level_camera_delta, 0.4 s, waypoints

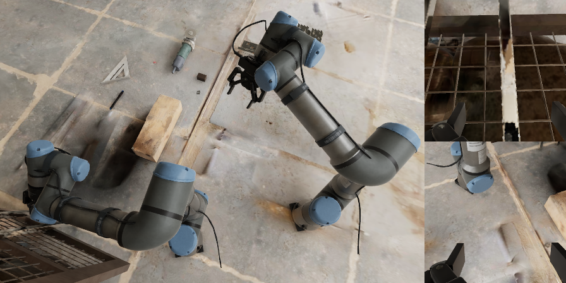R 97 781 473, -44 75 -50, -75 0 66, 88. L -645 951 64, -25 70 -67, 93 -1 -36, 88. Camera 1269, 0 93 37, 100 0 0

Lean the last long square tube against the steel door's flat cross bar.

R500500500500500500500 L507478518500500500500
